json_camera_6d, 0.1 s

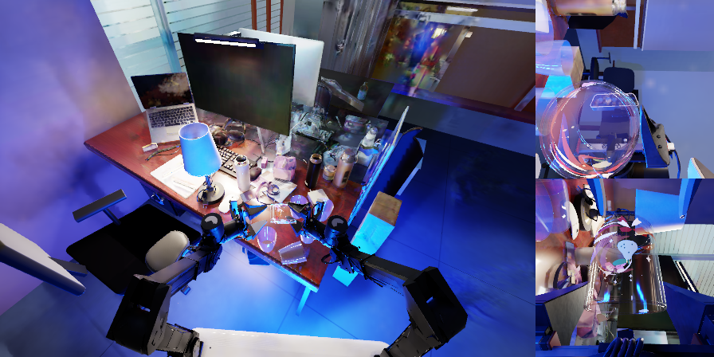R 77 120 782, -75 -44 50, -4 -72 -69, 76. L -14 127 751, 87 -35 34, 0 -69 -72, 87. Camera 846, 0 -69 -73
{"right": {"position": [0.077, 0.120, 0.782], "rotation": [-0.663, 0.539, -0.519, -0.041, -0.719, -0.694], "gripper": 0.076}, "left": {"position": [-0.014, 0.127, 0.751], "rotation": [-0.488, -0.632, 0.602, 0.002, -0.690, -0.723], "gripper": 0.087}}

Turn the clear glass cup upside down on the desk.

{"right": {"position": [0.076, 0.108, 0.770], "rotation": [-0.657, 0.552, -0.514, -0.006, -0.685, -0.728], "gripper": 0.050}, "left": {"position": [-0.013, 0.128, 0.752], "rotation": [-0.484, -0.632, 0.606, 0.002, -0.693, -0.721], "gripper": 0.087}}
